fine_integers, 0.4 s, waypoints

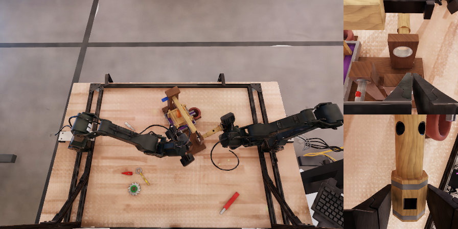R 90 -241 77, 62 33 -71, 62 35 70, 32. L -8 -64 111, 37 -68 -64, -88 -48 0, 0. Camera -298 5 1043, 43 1 -90, 1 -100 -1
8974,-24117,7684,13201,22263,9018,3186,-833,-6379,11105,21537,-12832,10132,0

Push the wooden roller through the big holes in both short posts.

8771,-23518,7684,13183,22256,9001,1938,-833,-6380,11106,21552,-12999,10066,0
